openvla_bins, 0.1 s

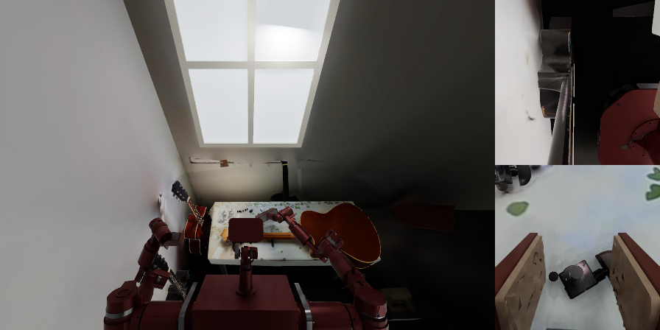R 101 356 1356, -28 16 95, 89 -33 32, 29. L -412 460 1052, 1 69 73, 100 0 -1, 74. Camera 1254, 0 -70 -71

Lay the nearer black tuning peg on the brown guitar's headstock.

128 128 128 128 128 128 0 128 128 128 128 128 128 255
